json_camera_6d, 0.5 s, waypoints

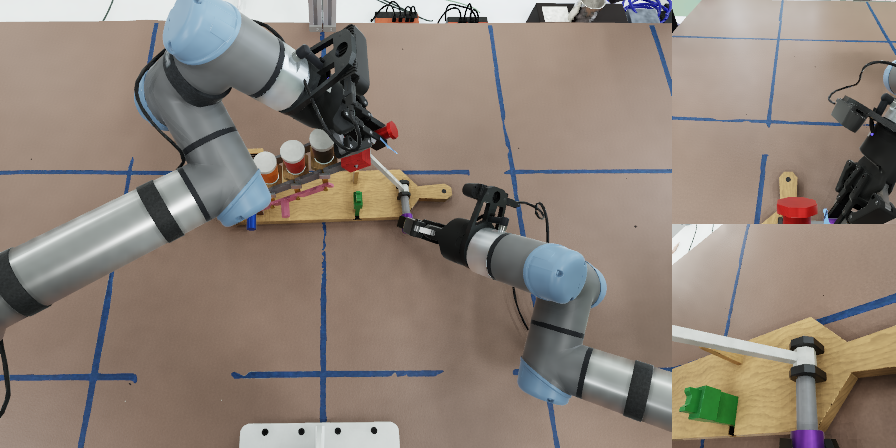R 140 0 836, -53 -22 82, 81 17 57, 24. L 62 -136 669, 68 23 69, 4 93 -36, 18. Camera 813, 2 -35 -94
{"right": {"position": [0.140, 0.000, 0.836], "rotation": [0.264, -0.960, -0.089, 0.805, 0.169, 0.568], "gripper": 0.024}, "left": {"position": [0.062, -0.136, 0.669], "rotation": [0.732, -0.271, -0.625, 0.042, 0.934, -0.356], "gripper": 0.018}}

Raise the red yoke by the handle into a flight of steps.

{"right": {"position": [0.140, 0.000, 0.836], "rotation": [0.264, -0.961, -0.088, 0.806, 0.169, 0.568], "gripper": 0.000}, "left": {"position": [0.066, -0.134, 0.675], "rotation": [0.753, -0.263, -0.603, 0.042, 0.934, -0.355], "gripper": 0.000}}
